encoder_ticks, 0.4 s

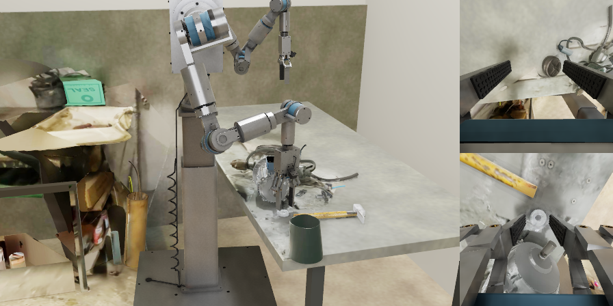R joints 107 -70 -109 -93 24 103 83, 285 -304 39, 0 1 -100, -90 -43 0, 46. L joints -123 -80 108 -117 -31 140 -37, 411 401 324, 3 -2 -100, 2 -100 2, 93. Torso joints 193. Base. Camera -74 -1976 857, 9 93 -34, 100 -10 0
3264,1247,813,987,2326,3220,2997,46,654,1143,3281,717,1697,3641,1626,93,193,0,0,2048

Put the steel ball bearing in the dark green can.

3263,1248,810,1021,2328,3187,2989,48,654,1143,3281,717,1697,3641,1626,93,193,0,0,2048
